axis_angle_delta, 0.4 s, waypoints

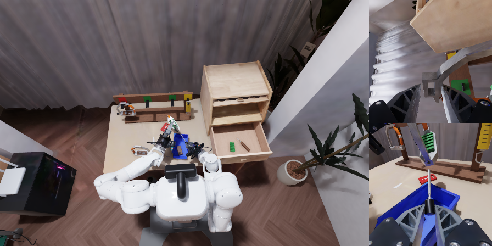R 384 -54 105, 72 56 -41, 56 -82 -13, 14. L 466 47 266, 80 -49 35, 42 4 -91, 26. Camera -148 -15 1333, 50 -2 -87, -6 -100 -1

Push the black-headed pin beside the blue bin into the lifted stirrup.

right position: 0.9 0.5 0.0; rotation: 1.00 0.02 -0.04 0.5; gripper: 0.0
left position: -0.1 -0.1 0.1; rotation: -0.65 -0.28 -0.71 0.4; gripper: 0.0
